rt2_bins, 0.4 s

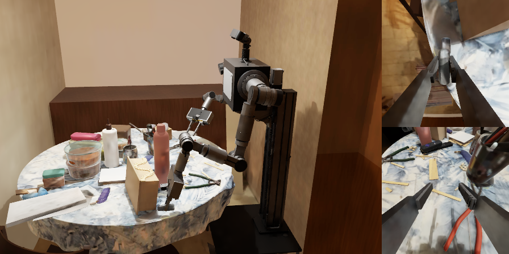R 269 -204 125, 52 58 -63, 74 -67 0, 48. L 450 476 43, 32 -1 -95, 0 -100 1, 18. Camera 477 1775 892, -10 -93 -34, -99 11 0

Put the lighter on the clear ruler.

0 128 128 128 128 128 128 122 121 127 147 128 128 128 255
